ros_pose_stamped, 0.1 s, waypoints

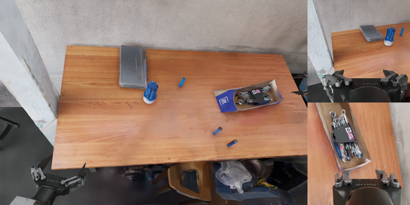R 614 -624 138, 45 14 -88, 89 -15 43, 65. L 308 335 180, 79 -23 -57, -28 -96 0, 102. Camera 150 196 859, 45 -18 -87, -8 -98 16
right_pose: {position: {x: 0.6144, y: -0.6240, z: 0.1379}, orientation: {x: 0.725, y: 0.644, z: 0.223, w: 0.101}}
right_gripper: {position: 0.0653}
left_pose: {position: {x: 0.3078, y: 0.3355, z: 0.1797}, orientation: {x: 0.876, y: -0.125, z: 0.461, w: 0.065}}
left_gripper: {position: 0.1018}

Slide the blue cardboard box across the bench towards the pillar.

right_pose: {position: {x: 0.6240, y: -0.6355, z: 0.1338}, orientation: {x: 0.685, y: 0.693, z: 0.188, w: 0.120}}
right_gripper: {position: 0.0603}
